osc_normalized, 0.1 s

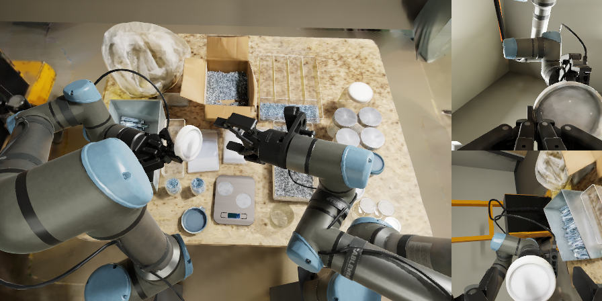R 332 30 408, 43 84 -34, -13 -31 -94, 88. L 278 132 386, -41 -85 33, 90 -43 0, 3. Camera -14 20 1003, 45 0 -89, 2 -100 1

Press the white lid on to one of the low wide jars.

[0.000, 0.000, 0.000, -0.002, 0.005, -0.002, -1.00, 0.000, 0.000, 0.000, 0.000, 0.000, 0.000, 0.99]
